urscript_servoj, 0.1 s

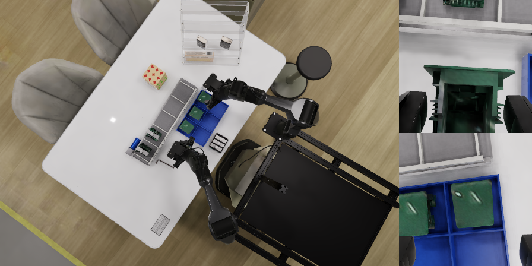R joints 12 97 -85 0 54 22, 402 -191 182, 39 11 -92, -6 -99 -14, 69. L joints -37 110 -80 31 45 -60, 400 102 104, 53 4 -85, 5 -100 -2, 50. Camera 326 31 1187, 3 -4 -100, -83 -56 0
servoj([0.2122, 1.6954, -1.4894, 0.0059, 0.9464, 0.3775]) # right
rq_move(59) # right
servoj([-0.6421, 1.9237, -1.3922, 0.5468, 0.7834, -1.0554]) # left
rq_move(112) # left

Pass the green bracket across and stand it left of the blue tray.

servoj([0.1993, 1.6956, -1.4383, -0.1158, 0.8441, 0.3267]) # right
rq_move(57) # right
servoj([-0.6346, 1.9593, -1.4374, 0.5782, 0.8453, -1.1251]) # left
rq_move(155) # left
